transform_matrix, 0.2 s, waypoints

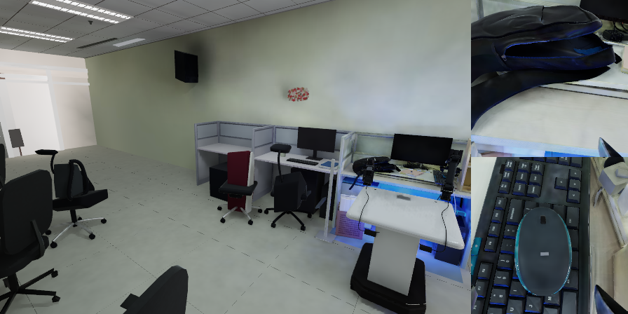R 553 -355 151, 72 10 -69, 10 -99 -3, 85. L 243 299 166, 98 -3 -19, 1 -98 20, 88. Camera -2638 73 901, 79 56 -24, 58 -82 0
right matrix: 0.690 0.102 0.716 0.553 0.046 -0.994 0.097 -0.355 0.722 -0.034 -0.691 0.151; gripper: 0.085
left matrix: 0.194 0.008 0.981 0.243 0.193 -0.981 -0.030 0.299 0.962 0.195 -0.192 0.166; gripper: 0.088

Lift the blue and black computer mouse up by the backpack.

right matrix: 0.702 0.076 0.708 0.569 0.020 -0.996 0.087 -0.352 0.712 -0.047 -0.701 0.122; gripper: 0.086
left matrix: 0.193 0.008 0.981 0.243 0.193 -0.981 -0.030 0.299 0.962 0.195 -0.191 0.167
